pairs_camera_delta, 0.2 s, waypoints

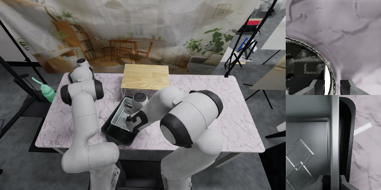R -33 158 1093, -6 52 85, 92 37 -15, 3. L -453 -88 1410, 0 59 81, -8 -81 59, 20. Camera 1122, 0 -57 -82

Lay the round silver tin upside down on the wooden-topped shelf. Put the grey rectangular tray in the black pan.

R: position x=-14 y=+22 z=+40 rotation rx=-1.5 ry=+0.4 rz=+1.5 grip=-3 | L: position x=-2 y=-2 z=+10 rotation rx=+0.9 ry=+0.3 rz=+0.4 grip=-6
